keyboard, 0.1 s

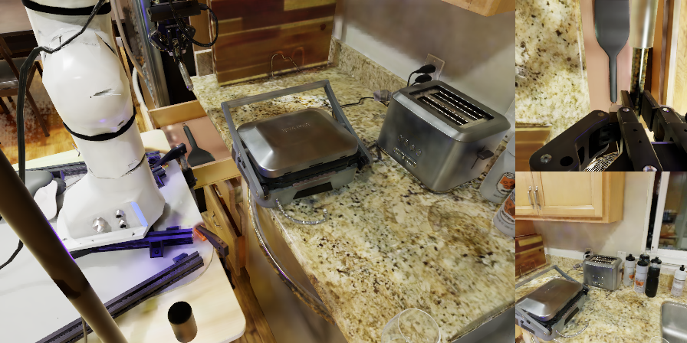R -243 442 994, 4 100 0, -94 4 -34, 12. Camera 664, 0 68 73, 100 0 0

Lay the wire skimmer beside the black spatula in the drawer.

> a3 f14 w2 x12
